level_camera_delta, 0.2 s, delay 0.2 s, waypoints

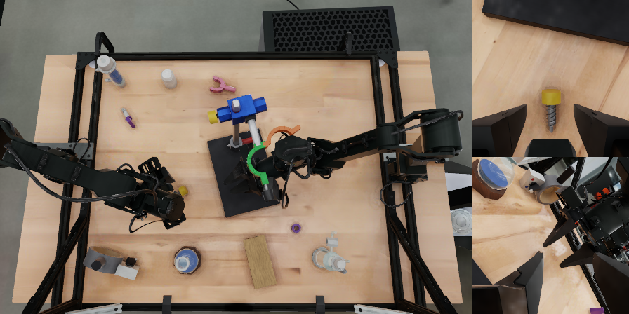R -17 815 104, -90 23 -37, -39 -82 43, 36. L -167 891 101, 31 94 16, 45 0 -89, 49. Camera 949, -1 98 21, 100 1 0

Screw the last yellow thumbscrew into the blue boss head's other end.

R495499500499500499501 L500499500500501500501
